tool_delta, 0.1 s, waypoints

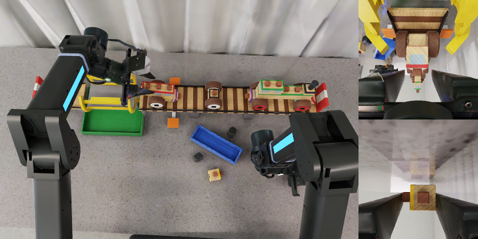R 388 822 128, 87 50 0, -1 1 100, 42. L -90 689 349, 79 62 -2, 2 0 100, 46. Camera 845, -1 94 33, 100 1 0

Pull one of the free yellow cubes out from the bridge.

R505501502500501502458 L500500501501500499501
